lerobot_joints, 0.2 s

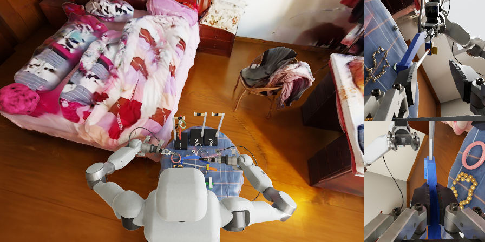R joints -46 32 -14 84 83 -39 -56, 387 -113 171, 8 98 -20, 36 -21 -91, 10. L joints 9 -42 55 -71 -90 38 68, 408 48 200, -19 -98 -11, -34 -4 94, 39. Camera -100 -13 1442, 53 2 -84, 2 -100 -1
{"right_j1.pos": -46.0, "right_j2.pos": 31.7, "right_j3.pos": -13.6, "right_j4.pos": 84.5, "right_j5.pos": 82.9, "right_j6.pos": -39.1, "right_j7.pos": -55.6, "right_grip.pos": 10, "left_j1.pos": 9.2, "left_j2.pos": -41.6, "left_j3.pos": 55.0, "left_j4.pos": -71.5, "left_j5.pos": -90.2, "left_j6.pos": 38.5, "left_j7.pos": 67.9, "left_grip.pos": 38}

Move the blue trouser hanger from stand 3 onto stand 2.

{"right_j1.pos": -40.5, "right_j2.pos": 34.8, "right_j3.pos": -18.4, "right_j4.pos": 79.1, "right_j5.pos": 80.9, "right_j6.pos": -42.0, "right_j7.pos": -61.9, "right_grip.pos": 0, "left_j1.pos": 6.5, "left_j2.pos": -46.5, "left_j3.pos": 61.8, "left_j4.pos": -62.5, "left_j5.pos": -90.1, "left_j6.pos": 37.5, "left_j7.pos": 76.6, "left_grip.pos": 39}
